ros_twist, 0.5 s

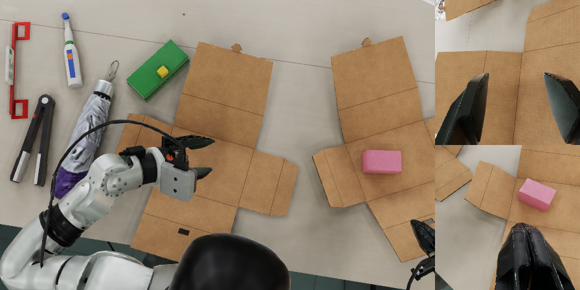R 222 -256 126, 57 59 -58, 72 -69 0, 0. L 228 96 89, 53 -72 -46, -77 -17 -61, 49. Camera 77 26 922, 21 7 -98, 33 -95 0

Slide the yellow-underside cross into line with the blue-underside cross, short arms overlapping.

right_twist: {linear: {x: 0.002, y: 0.001, z: 0.000}, angular: {x: -0.01, y: 0.00, z: 0.01}}
right_gripper: {position: 0.000}
left_twist: {linear: {x: 0.027, y: -0.137, z: -0.025}, angular: {x: 0.23, y: -0.41, z: -0.45}}
left_gripper: {position: 0.036}
